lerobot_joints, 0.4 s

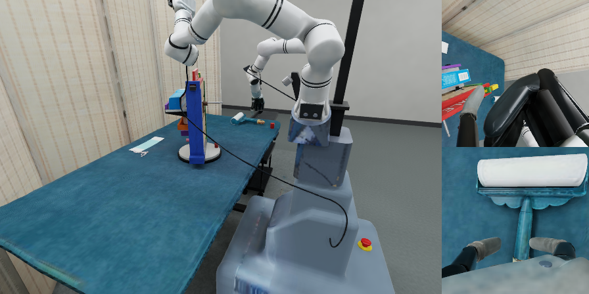R joints 69 -79 -42 -52 119 33 -65, 365 -585 69, 28 20 -94, 4 -98 -19, 37, tips -3 92 126, -14 123 151, -15 87 76, -34 79 72, -51 80 66. L joints -76 -53 -4 -77 79 85 5, 509 47 583, 55 -72 -41, -3 -51 86, 88, tips 6 71 142, 17 149 151, 21 87 84, 37 78 73, 54 80 67. Camera 1 906 486, 34 -85 -40, -93 -37 -1
{"right_j1.pos": 69.5, "right_j2.pos": -78.9, "right_j3.pos": -42.1, "right_j4.pos": -51.8, "right_j5.pos": 118.7, "right_j6.pos": 32.9, "right_j7.pos": -64.8, "right_grip.pos": 36, "right_thumb_x.pos": -3.0, "right_thumb_y.pos": 91.9, "right_thumb_z.pos": 126.0, "right_index_x.pos": -14.5, "right_index_y.pos": 123.2, "right_index_z.pos": 151.3, "right_middle_x.pos": -15.4, "right_middle_y.pos": 86.8, "right_middle_z.pos": 76.4, "right_ring_x.pos": -34.2, "right_ring_y.pos": 78.7, "right_ring_z.pos": 72.5, "right_little_x.pos": -51.4, "right_little_y.pos": 80.2, "right_little_z.pos": 66.2, "left_j1.pos": -76.2, "left_j2.pos": -53.3, "left_j3.pos": -4.4, "left_j4.pos": -77.1, "left_j5.pos": 79.3, "left_j6.pos": 84.7, "left_j7.pos": 4.7, "left_grip.pos": 85, "left_thumb_x.pos": 5.7, "left_thumb_y.pos": 70.7, "left_thumb_z.pos": 142.3, "left_index_x.pos": 17.2, "left_index_y.pos": 149.4, "left_index_z.pos": 150.7, "left_middle_x.pos": 21.2, "left_middle_y.pos": 86.7, "left_middle_z.pos": 83.7, "left_ring_x.pos": 37.0, "left_ring_y.pos": 77.6, "left_ring_z.pos": 72.6, "left_little_x.pos": 54.4, "left_little_y.pos": 80.3, "left_little_z.pos": 67.3}

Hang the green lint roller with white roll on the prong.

{"right_j1.pos": 66.5, "right_j2.pos": -80.2, "right_j3.pos": -40.6, "right_j4.pos": -47.5, "right_j5.pos": 118.9, "right_j6.pos": 34.1, "right_j7.pos": -67.4, "right_grip.pos": 42, "right_thumb_x.pos": -2.9, "right_thumb_y.pos": 92.4, "right_thumb_z.pos": 125.3, "right_index_x.pos": -14.5, "right_index_y.pos": 123.1, "right_index_z.pos": 151.3, "right_middle_x.pos": -15.4, "right_middle_y.pos": 86.8, "right_middle_z.pos": 76.4, "right_ring_x.pos": -34.2, "right_ring_y.pos": 78.7, "right_ring_z.pos": 72.5, "right_little_x.pos": -51.4, "right_little_y.pos": 80.2, "right_little_z.pos": 66.2, "left_j1.pos": -76.2, "left_j2.pos": -53.3, "left_j3.pos": -4.4, "left_j4.pos": -77.1, "left_j5.pos": 79.3, "left_j6.pos": 84.7, "left_j7.pos": 4.7, "left_grip.pos": 85, "left_thumb_x.pos": 5.7, "left_thumb_y.pos": 70.9, "left_thumb_z.pos": 142.3, "left_index_x.pos": 17.4, "left_index_y.pos": 148.6, "left_index_z.pos": 150.8, "left_middle_x.pos": 21.2, "left_middle_y.pos": 86.7, "left_middle_z.pos": 83.7, "left_ring_x.pos": 37.0, "left_ring_y.pos": 77.7, "left_ring_z.pos": 72.5, "left_little_x.pos": 54.3, "left_little_y.pos": 80.3, "left_little_z.pos": 67.3}
